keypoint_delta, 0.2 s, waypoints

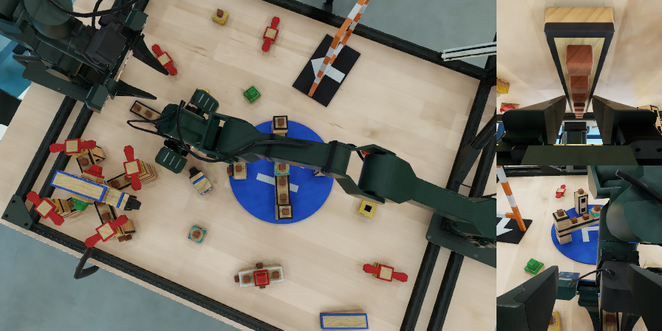R -177 566 241, 81 47 -34, -38 0 -92, 48. L -185 743 206, -63 70 34, -48 0 -88, 31. Camera 766, -1 99 15, 100 1 0

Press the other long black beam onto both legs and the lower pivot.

R500500500502500504498500496 L505483500503498508492498490
